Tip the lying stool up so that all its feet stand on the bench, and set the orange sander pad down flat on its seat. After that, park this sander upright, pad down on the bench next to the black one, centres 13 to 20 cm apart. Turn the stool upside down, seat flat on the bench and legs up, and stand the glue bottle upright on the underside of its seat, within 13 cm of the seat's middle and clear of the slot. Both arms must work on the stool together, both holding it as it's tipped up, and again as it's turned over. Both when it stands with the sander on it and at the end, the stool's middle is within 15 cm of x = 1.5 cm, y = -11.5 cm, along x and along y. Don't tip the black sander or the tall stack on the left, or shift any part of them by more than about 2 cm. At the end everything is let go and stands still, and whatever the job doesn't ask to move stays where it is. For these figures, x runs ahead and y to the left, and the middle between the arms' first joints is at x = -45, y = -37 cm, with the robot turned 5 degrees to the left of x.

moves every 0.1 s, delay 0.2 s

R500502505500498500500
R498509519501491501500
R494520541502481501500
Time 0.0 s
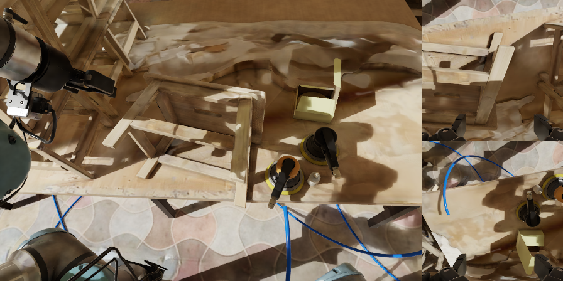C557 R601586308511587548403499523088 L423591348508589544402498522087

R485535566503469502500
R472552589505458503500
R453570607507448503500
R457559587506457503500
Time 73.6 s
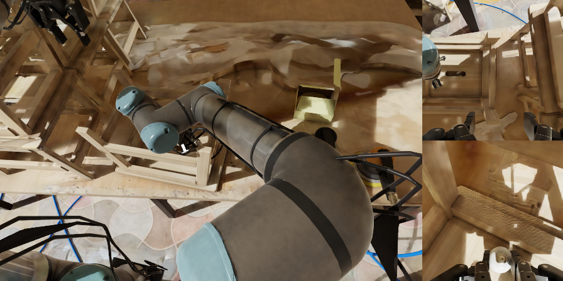C557 R465678361540591509521500402029 L401586387500600500403500524065

R501502500500500500525
R500501500500500500525
R500489500500500500520
R500478500500500500505
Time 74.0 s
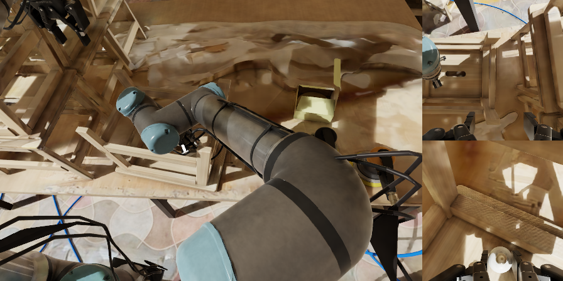C557 R465679361540591509521500402042 L401586387500600500403500524065

R500454500
R500431501
R500415501
R500430501
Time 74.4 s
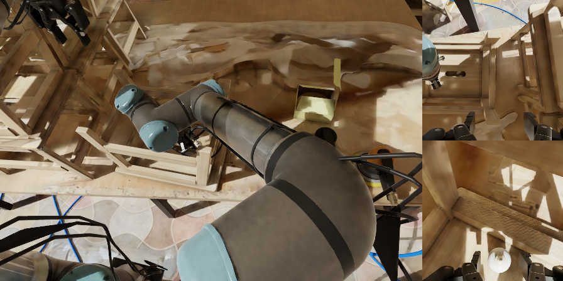C557 R465674361540591508521500402054 L401586387500600500403500524065

R500425500
R501421500
R501413500
R501429500
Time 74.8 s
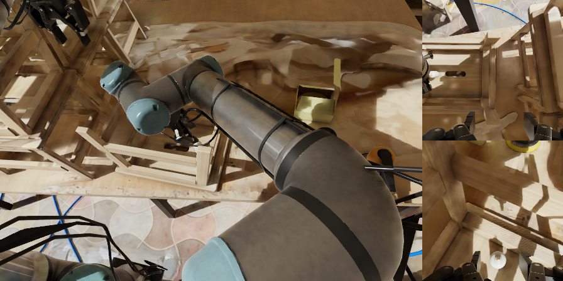C557 R465657361540591508521500402054 L401586387500600500403500524065

R501425500
R501421500
R501420500
R501421500
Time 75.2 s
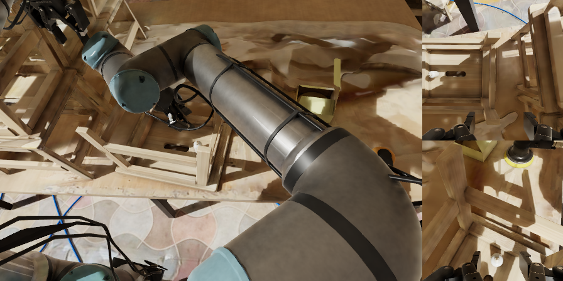C557 R465639361540591508521500402054 L401586387500600500403500524065

R501440499
R501459499
R501478499
R501489500
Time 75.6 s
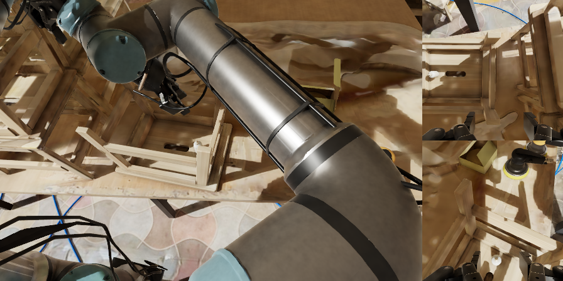C557 R465621362540591509521500402054 L401586387500600500403500524065

R501495500
R500498500
hold
hold
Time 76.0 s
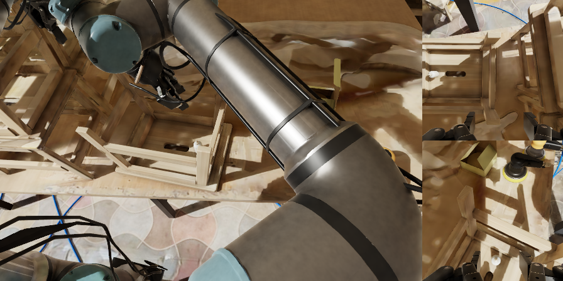C557 R465617361539591509521500402054 L401586387500600500403500524065

hold
hold
hold
hold
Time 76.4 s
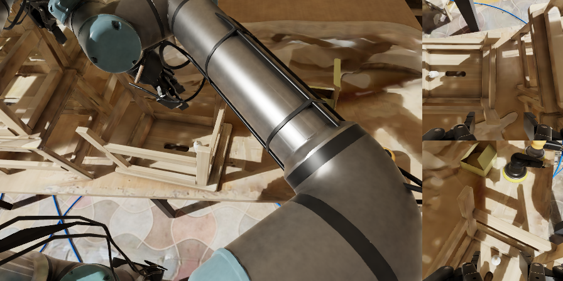C557 R465617361540591509521500402054 L401586387500600500403500524065

hold
hold
hold
hold
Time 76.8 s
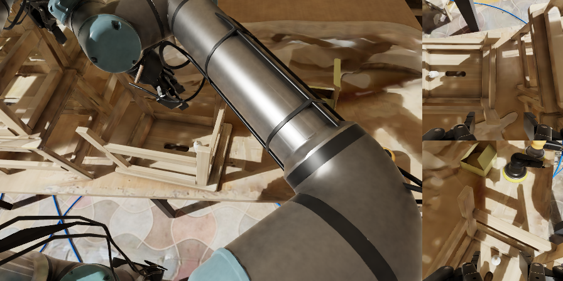C557 R465617361540591509521500402054 L401586387500600500403500524065

hold
hold
hold
hold
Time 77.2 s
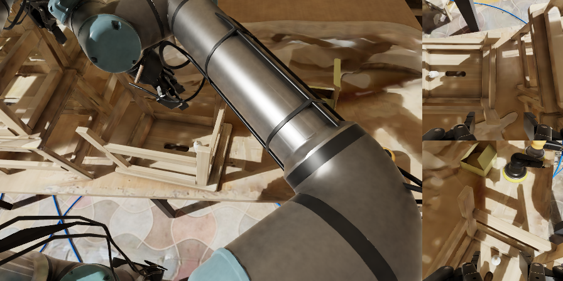C557 R465617361540591509521500402054 L401586387500600500403500524065

done
